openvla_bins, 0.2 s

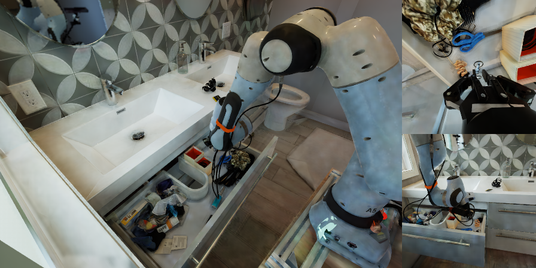R 62 60 1037, -11 54 83, -89 32 -33, 22. Camera 524, 0 -77 -64

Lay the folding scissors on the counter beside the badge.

134 113 109 128 121 120 0
